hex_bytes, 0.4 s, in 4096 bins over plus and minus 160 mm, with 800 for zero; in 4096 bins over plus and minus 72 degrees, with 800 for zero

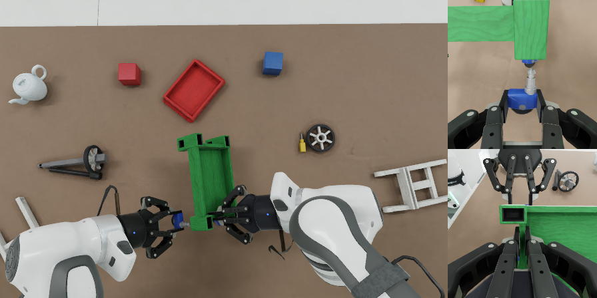R -24 725 -74, -88 47 -11, -12 0 99, 9. L -117 760 -89, 64 76 8, 13 -1 -99, 38. Camera 873, 0 99 12, 100 0 0

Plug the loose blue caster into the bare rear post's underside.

800800800800800800FFE8077FB802800800800FFF
